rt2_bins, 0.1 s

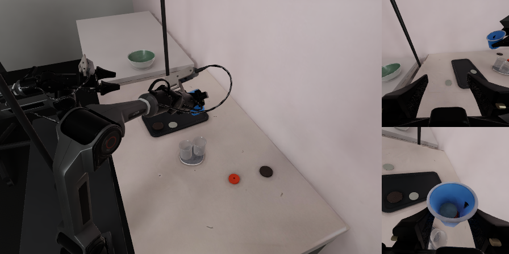R 419 22 177, 60 53 -60, 80 -39 46, 59. L 184 294 165, 97 0 -26, 0 -100 0, 94. Camera 142 -600 702, 29 67 -69, 92 -39 0

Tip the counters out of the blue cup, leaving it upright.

0 123 118 128 117 129 136 146 128 128 128 128 128 128 0
